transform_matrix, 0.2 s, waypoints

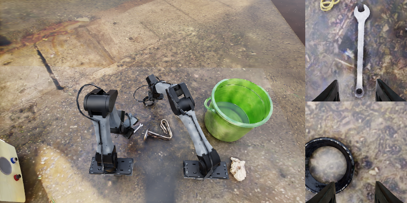R 500 30 67, 33 7 -94, 17 -98 -1, 43. L 241 184 60, 31 -23 -92, -58 -81 1, 41. Camera -163 9 1042, 54 3 -84, 4 -100 -1
right matrix: 0.929 0.175 0.325 0.500 0.161 -0.985 0.068 0.030 0.332 -0.011 -0.943 0.067; gripper: 0.043
left matrix: 0.751 -0.583 0.310 0.241 -0.536 -0.813 -0.229 0.184 0.385 0.005 -0.923 0.060; gripper: 0.041

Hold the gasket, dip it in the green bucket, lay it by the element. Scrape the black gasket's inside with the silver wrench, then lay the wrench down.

right matrix: 0.932 0.173 0.319 0.503 0.163 -0.985 0.057 0.037 0.325 -0.001 -0.946 0.049; gripper: 0.042
left matrix: 0.722 -0.610 0.326 0.249 -0.554 -0.792 -0.257 0.177 0.415 0.005 -0.910 0.052; gripper: 0.040
